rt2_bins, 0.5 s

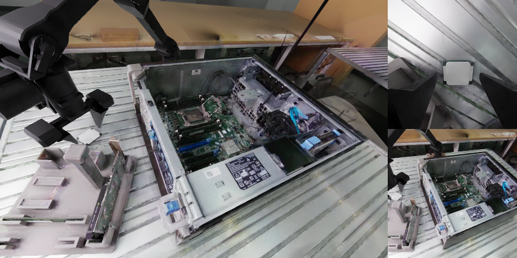R 440 -128 22, 0 1 -100, -93 36 0, 67. Camera 678 157 398, -66 2 -75, -13 98 14

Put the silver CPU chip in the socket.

0 128 128 124 128 128 128 72
